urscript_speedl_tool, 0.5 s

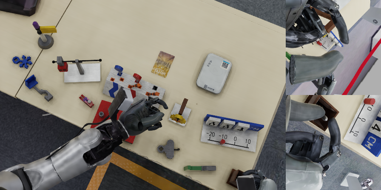R 292 1140 83, -63 65 43, 42 -18 89, 9, tips -35 154 33, -9 159 82, -19 121 31, -40 123 35, -59 115 34. L 54 992 243, 88 -41 -26, -42 -40 -81, 19, tips 45 -121 83, 40 -147 118, 16 -111 61, -1 -116 67, -23 -112 66. Camera 1228, 0 96 28, 100 0 0

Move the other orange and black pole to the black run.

speedl(in_tool([0.004, -0.003, -0.062, 0.00, 0.00, 0.00]), a=5) # right
rq_move(192) # right
set_thumb([-0.004, -0.001, 0.000]) # right
set_index([-0.001, 0.004, 0.001]) # right
set_middle([0.000, 0.000, 0.000]) # right
set_ring([0.000, 0.000, 0.000]) # right
set_little([0.000, 0.000, 0.000]) # right
speedl(in_tool([0.000, 0.000, 0.000, 0.00, 0.00, 0.00]), a=5) # left
rq_move(186) # left
set_thumb([0.000, 0.000, 0.000]) # left
set_index([0.000, 0.000, 0.000]) # left
set_middle([0.000, 0.000, 0.000]) # left
set_ring([0.000, 0.000, 0.000]) # left
set_little([0.000, 0.000, 0.000]) # left
